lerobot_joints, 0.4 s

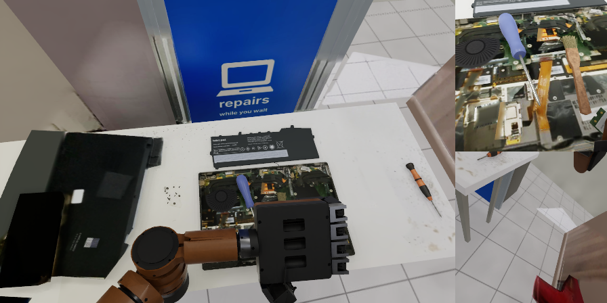R joints 85 -97 56 71 -104 -125 -45, 342 -554 165, 77 0 -63, 0 100 0, 150, tips -94 -46 167, -184 -207 115, -161 -231 111, -38 -91 42, -19 -109 35. L joints -94 -91 -78 71 -108 -54 -38, 348 22 25, 27 -9 -96, 57 -78 24, 21, tips -94 81 141, -84 98 142, -61 115 140, -37 91 42, -18 109 35. Camera 271 188 587, 47 0 -89, -1 -100 0
{"right_j1.pos": 85.1, "right_j2.pos": -97.2, "right_j3.pos": 55.5, "right_j4.pos": 70.5, "right_j5.pos": -104.0, "right_j6.pos": -124.9, "right_j7.pos": -44.5, "right_grip.pos": 100, "right_thumb_x.pos": -94.0, "right_thumb_y.pos": -46.1, "right_thumb_z.pos": 167.1, "right_index_x.pos": -183.8, "right_index_y.pos": -206.5, "right_index_z.pos": 115.3, "right_middle_x.pos": -160.6, "right_middle_y.pos": -231.0, "right_middle_z.pos": 110.9, "right_ring_x.pos": -37.6, "right_ring_y.pos": -90.6, "right_ring_z.pos": 42.1, "right_little_x.pos": -18.6, "right_little_y.pos": -109.1, "right_little_z.pos": 35.0, "left_j1.pos": -94.4, "left_j2.pos": -91.1, "left_j3.pos": -78.1, "left_j4.pos": 71.2, "left_j5.pos": -108.3, "left_j6.pos": -53.9, "left_j7.pos": -38.2, "left_grip.pos": 14, "left_thumb_x.pos": -94.4, "left_thumb_y.pos": 81.4, "left_thumb_z.pos": 141.1, "left_index_x.pos": -83.7, "left_index_y.pos": 98.1, "left_index_z.pos": 142.5, "left_middle_x.pos": -60.8, "left_middle_y.pos": 115.2, "left_middle_z.pos": 139.6, "left_ring_x.pos": -37.1, "left_ring_y.pos": 90.6, "left_ring_z.pos": 41.9, "left_little_x.pos": -18.5, "left_little_y.pos": 109.1, "left_little_z.pos": 34.5}

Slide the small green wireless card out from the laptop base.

{"right_j1.pos": 85.1, "right_j2.pos": -97.2, "right_j3.pos": 55.5, "right_j4.pos": 70.5, "right_j5.pos": -104.0, "right_j6.pos": -124.9, "right_j7.pos": -44.5, "right_grip.pos": 100, "right_thumb_x.pos": -93.9, "right_thumb_y.pos": -45.8, "right_thumb_z.pos": 167.2, "right_index_x.pos": -183.5, "right_index_y.pos": -206.3, "right_index_z.pos": 115.7, "right_middle_x.pos": -160.0, "right_middle_y.pos": -230.5, "right_middle_z.pos": 111.6, "right_ring_x.pos": -37.8, "right_ring_y.pos": -90.7, "right_ring_z.pos": 41.7, "right_little_x.pos": -18.9, "right_little_y.pos": -109.3, "right_little_z.pos": 34.4, "left_j1.pos": -95.1, "left_j2.pos": -91.2, "left_j3.pos": -78.3, "left_j4.pos": 69.2, "left_j5.pos": -108.8, "left_j6.pos": -55.0, "left_j7.pos": -37.6, "left_grip.pos": 13, "left_thumb_x.pos": -94.3, "left_thumb_y.pos": 81.4, "left_thumb_z.pos": 141.0, "left_index_x.pos": -83.3, "left_index_y.pos": 97.5, "left_index_z.pos": 142.1, "left_middle_x.pos": -60.7, "left_middle_y.pos": 114.9, "left_middle_z.pos": 139.1, "left_ring_x.pos": -37.3, "left_ring_y.pos": 90.8, "left_ring_z.pos": 41.7, "left_little_x.pos": -18.6, "left_little_y.pos": 109.2, "left_little_z.pos": 34.3}
